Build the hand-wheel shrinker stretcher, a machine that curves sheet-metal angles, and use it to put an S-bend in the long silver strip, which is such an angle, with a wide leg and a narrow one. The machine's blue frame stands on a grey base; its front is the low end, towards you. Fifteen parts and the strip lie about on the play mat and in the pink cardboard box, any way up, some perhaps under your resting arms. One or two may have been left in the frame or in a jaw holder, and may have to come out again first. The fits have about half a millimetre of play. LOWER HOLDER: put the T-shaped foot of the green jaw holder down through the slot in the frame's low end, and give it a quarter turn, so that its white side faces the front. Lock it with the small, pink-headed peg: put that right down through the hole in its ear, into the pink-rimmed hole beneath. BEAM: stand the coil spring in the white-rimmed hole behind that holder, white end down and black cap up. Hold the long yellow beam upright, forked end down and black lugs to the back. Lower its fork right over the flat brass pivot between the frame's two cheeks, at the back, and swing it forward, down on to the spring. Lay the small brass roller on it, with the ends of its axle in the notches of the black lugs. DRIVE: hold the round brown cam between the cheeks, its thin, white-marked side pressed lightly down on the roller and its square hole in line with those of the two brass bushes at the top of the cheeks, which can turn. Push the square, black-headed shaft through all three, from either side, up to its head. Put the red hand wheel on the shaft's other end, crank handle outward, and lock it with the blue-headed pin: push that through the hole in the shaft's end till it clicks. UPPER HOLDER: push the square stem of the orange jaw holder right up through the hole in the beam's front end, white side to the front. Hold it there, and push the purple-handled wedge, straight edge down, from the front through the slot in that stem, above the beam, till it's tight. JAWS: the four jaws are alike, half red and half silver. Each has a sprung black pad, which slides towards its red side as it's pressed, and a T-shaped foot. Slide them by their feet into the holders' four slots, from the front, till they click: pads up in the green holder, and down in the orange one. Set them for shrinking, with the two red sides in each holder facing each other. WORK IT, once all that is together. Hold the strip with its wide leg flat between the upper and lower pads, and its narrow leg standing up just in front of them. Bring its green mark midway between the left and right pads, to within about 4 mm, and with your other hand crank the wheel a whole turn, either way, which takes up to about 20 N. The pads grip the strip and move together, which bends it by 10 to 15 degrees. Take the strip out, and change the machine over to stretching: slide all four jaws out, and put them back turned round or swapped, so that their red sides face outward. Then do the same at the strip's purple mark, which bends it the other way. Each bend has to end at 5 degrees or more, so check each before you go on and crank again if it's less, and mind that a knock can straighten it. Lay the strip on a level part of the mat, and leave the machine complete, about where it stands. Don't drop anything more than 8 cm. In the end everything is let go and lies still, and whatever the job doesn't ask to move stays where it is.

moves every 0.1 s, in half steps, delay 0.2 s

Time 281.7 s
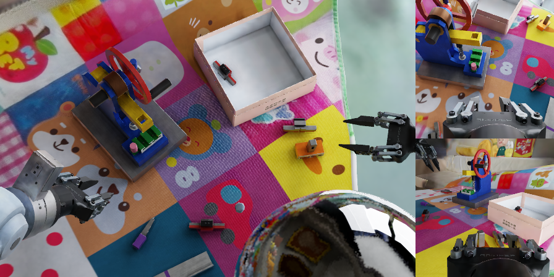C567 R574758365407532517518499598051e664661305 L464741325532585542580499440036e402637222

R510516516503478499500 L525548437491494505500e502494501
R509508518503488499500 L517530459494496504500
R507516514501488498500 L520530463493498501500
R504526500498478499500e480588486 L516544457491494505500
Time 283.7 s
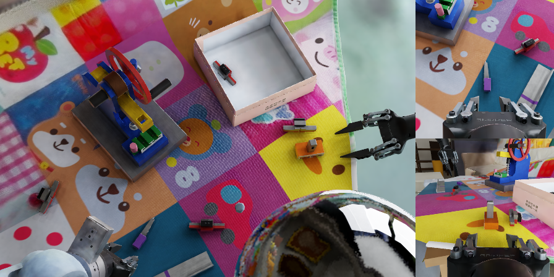C567 R575774365407534483482501598051e653697304 L472766304520592534586500450036e402636239

hold
R504502502
R504502502
hold
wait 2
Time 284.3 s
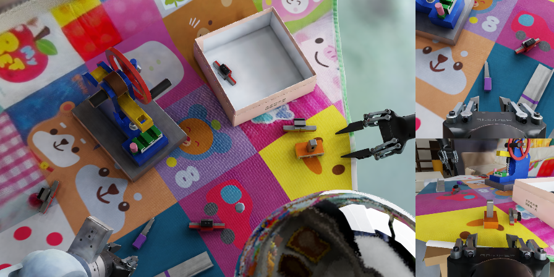C567 R575775365407534483482501598051e654696304 L472766304520592534586500450036e402636239

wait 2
R485498495503500499500
R468494494504502497500
R473492492
R476496491
R477502493
R474500494
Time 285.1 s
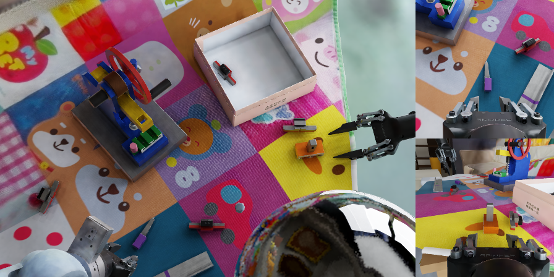C567 R571774365408536485483499599051e654695304 L472766304520592534586500450036e402636239

R481502493
R485502495
R484504497
R484504497
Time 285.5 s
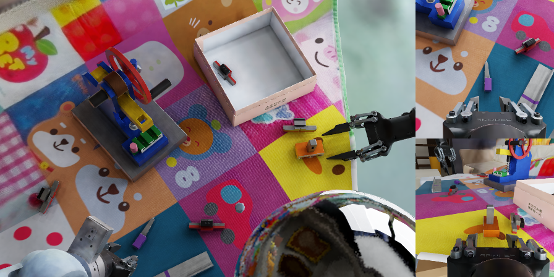C567 R567775364408536485483499599051e654696303 L472766304520592534586500450036e402636239

R486502496
R486502496
R486502496
R488502497
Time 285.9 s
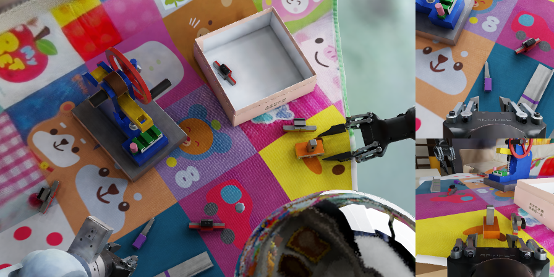C567 R566775364408536485483499599051e654697303 L472766304520592534586500450036e402636239

R492502498
R494500499
R495500497
R496500498500502500460
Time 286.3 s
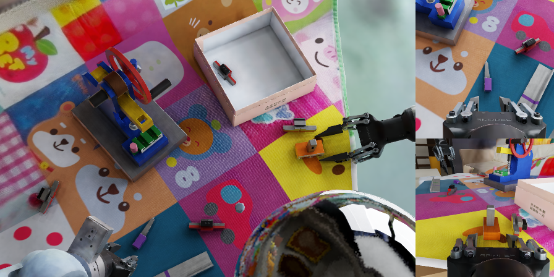C567 R564776363408535484483499599051e653697303 L472766304520592534586500450036e402636239

R496500498500500500460
R499500497500500500460
R500500500500500500471
R501500498500500500471
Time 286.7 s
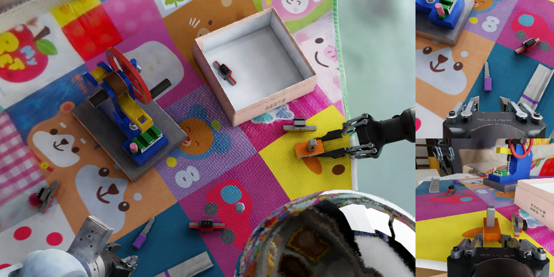C567 R563776363408535485484499599030e654697303 L472766304520592534586500450036e402636240

R501500498500500500471
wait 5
L507510514
L512520526
L510518516
L508520511
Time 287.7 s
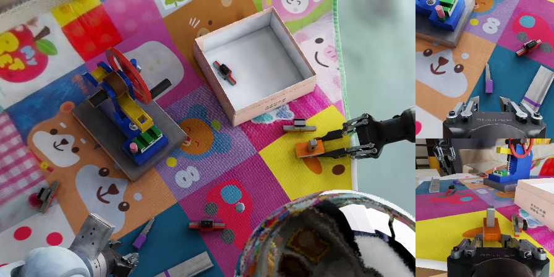C567 R564776363408535485484499599030e654697303 L473768308519592535586501449036e403637243

L510522511498500499500
L510522511
L506514507
L503514504
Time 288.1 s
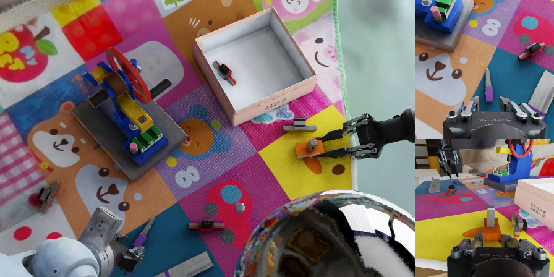C567 R564776363408535485484499599030e654697303 L475771310520592534586501449036e403639250

L504514502
L503514499
L503512499
L502512501
